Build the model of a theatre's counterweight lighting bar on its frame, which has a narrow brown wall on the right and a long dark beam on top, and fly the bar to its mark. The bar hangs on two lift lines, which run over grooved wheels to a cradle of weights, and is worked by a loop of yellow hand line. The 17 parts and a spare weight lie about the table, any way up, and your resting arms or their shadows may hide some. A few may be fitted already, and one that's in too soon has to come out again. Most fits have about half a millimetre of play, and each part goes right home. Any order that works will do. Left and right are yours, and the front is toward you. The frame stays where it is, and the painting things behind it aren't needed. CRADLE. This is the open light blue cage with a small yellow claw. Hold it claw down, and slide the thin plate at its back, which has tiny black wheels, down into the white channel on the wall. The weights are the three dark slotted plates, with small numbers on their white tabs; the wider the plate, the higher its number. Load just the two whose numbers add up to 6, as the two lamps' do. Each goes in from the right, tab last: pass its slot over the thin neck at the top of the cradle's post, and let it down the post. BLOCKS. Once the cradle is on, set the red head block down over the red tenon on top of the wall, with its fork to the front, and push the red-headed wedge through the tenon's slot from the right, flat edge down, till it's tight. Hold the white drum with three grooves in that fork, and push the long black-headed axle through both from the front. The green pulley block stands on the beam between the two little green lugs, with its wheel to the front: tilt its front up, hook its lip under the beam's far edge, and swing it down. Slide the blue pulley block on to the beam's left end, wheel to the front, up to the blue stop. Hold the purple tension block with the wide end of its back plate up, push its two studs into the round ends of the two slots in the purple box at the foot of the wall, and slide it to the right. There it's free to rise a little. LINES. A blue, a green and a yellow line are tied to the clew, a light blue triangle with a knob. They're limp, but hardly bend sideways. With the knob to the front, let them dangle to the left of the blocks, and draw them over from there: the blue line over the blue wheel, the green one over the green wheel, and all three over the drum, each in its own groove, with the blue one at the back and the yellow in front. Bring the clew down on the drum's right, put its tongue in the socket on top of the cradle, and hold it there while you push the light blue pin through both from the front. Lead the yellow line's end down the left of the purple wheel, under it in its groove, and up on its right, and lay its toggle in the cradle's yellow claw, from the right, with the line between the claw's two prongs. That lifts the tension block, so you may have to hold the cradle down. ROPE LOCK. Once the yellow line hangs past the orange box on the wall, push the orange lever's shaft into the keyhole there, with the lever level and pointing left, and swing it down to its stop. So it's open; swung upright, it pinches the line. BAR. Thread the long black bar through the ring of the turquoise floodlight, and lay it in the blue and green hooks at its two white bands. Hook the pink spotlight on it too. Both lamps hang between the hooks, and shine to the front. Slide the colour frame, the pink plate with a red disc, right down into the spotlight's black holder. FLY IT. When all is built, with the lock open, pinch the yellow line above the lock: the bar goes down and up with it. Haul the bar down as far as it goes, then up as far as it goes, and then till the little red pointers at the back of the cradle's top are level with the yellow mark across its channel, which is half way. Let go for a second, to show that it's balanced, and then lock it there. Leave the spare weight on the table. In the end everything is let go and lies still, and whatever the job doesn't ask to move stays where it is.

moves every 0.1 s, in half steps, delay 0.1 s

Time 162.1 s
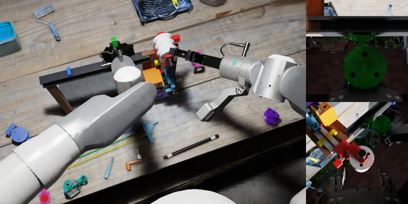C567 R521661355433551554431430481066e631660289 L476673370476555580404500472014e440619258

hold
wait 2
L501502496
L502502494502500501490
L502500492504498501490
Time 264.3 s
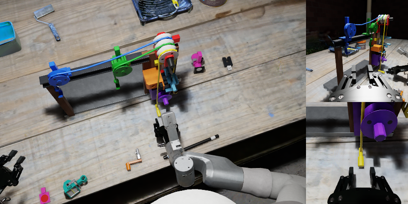C567 R510758343477550583596500527033e605723274 L411693294556483581582500443023e398658182

R491516529506500502500
R493512523e488510490
R496510522e487512488
R497510516
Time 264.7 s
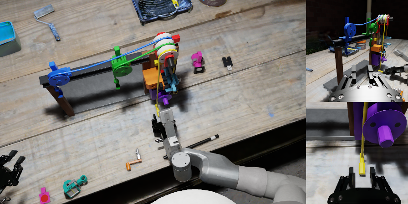C567 R508761348476548585596500528033e602724273 L411693294556483581582500443023e398658182

R498506512
R498504512
R498502514
R497502516
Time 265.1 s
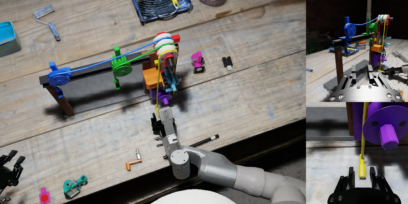C567 R508763350476548584596500527033e601725273 L411693294556483581582500443023e398658182

R495502515e489508495
R498502512e490508491
R501504504500502500467
R501500502500502500467
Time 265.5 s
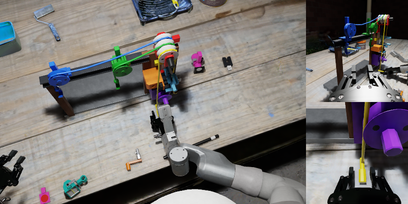C567 R507763352476548585596500527018e599726272 L411693294556483581582500443023e398658182

R502498501500500500479
R502498501500500500487
R502498501500500500487
R501498502500500500487
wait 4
R517492505498500499490
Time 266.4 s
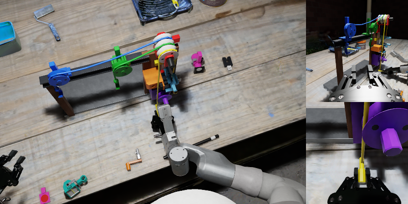C567 R508763353476548585596500527014e601725272 L411693294556483581582500443023e398658182

R536486511496500499490
R546478514
R545476511496500499490
R541472510
